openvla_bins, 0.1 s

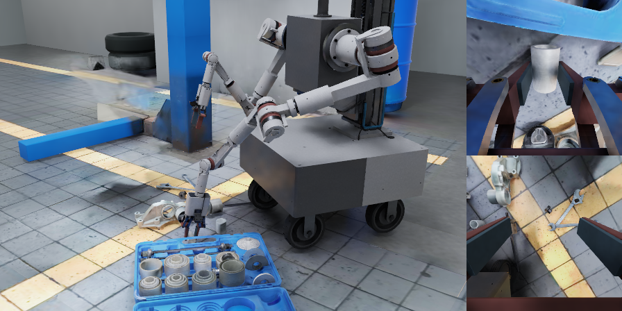R -174 -132 2172, -26 94 23, -32 -31 89, 78. L -169 322 1881, -20 90 38, -93 -6 -36, 31. Camera 980, 0 -94 -34

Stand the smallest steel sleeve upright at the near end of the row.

128 128 128 128 128 128 255 127 125 127 128 128 128 63
